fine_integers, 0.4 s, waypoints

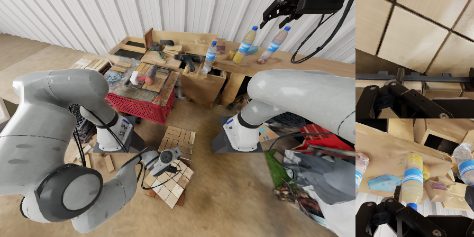R 348 -438 780, 46 1 -89, -1 100 0, 88. L -130 53 64, 15 -3 -99, 22 97 1, 88. Camera -261 1 987, 48 0 -88, 0 -100 0
34774,-43754,78024,-132,26638,73,8759,-12979,5316,6370,3353,29664,-185,8760

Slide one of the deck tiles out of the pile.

34773,-43753,78022,-132,26639,74,8760,-10386,5048,6239,3507,29763,-230,8760
